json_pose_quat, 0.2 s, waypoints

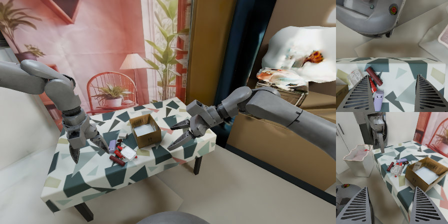R 495 -9 211, 11 76 -64, 99 -14 0, 118. L 456 350 148, 0 0 -100, -37 93 0, 119. Base. Head 0 33. Camera 42 25 658, 83 -3 -56, -4 -100 0
{"right": {"position": [0.495, -0.009, 0.211], "rotation": [0.276, -0.684, -0.593, -0.322], "gripper": 0.118}, "left": {"position": [0.456, 0.350, 0.148], "rotation": [0.002, 0.186, -0.983, -0.001], "gripper": 0.119}, "base": [0.000, 0.000, 0.000], "head": [0.000, 0.574]}

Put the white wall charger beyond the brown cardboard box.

{"left": {"rotation": [0.003, 0.187, -0.982, 0.000]}, "base": [0.009, 0.004, -0.012]}
